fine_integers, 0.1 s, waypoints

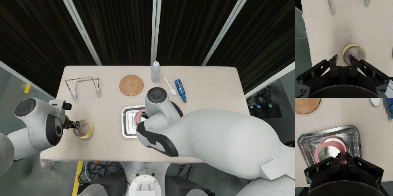R 402 -24 60, 0 -1 -100, -4 -100 1, 14. L 334 405 78, 1 1 -100, 4 -100 -1, 44. Camera 187 3 858, 39 2 -92, 5 -100 0
40239,-2441,5952,31354,-605,65,1436,33404,40469,7754,-31353,-647,-218,4402

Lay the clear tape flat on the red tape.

40670,-2204,4998,31429,-647,-67,44,33259,40324,4799,-31430,-703,101,381
